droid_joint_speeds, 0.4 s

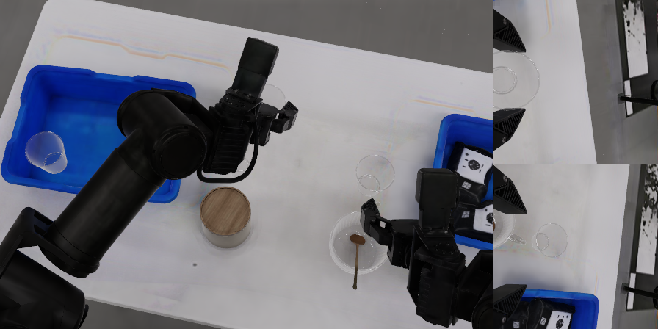R joints -24 -41 32 -115 -87 53 -55, 493 -149 154, 63 12 -76, 19 -98 0, 84. L joints -43 19 -32 -85 70 63 45, 624 97 163, 63 -11 -76, -17 -99 1, 69. Camera 149 24 1138, 34 8 -94, 22 -98 0

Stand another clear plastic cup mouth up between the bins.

[0.00, 0.00, 0.00, 0.00, 0.00, 0.00, 0.00, 0.20, -0.02, -0.07, -0.38, 0.46, -0.45, -0.47, -0.59, 0.41]
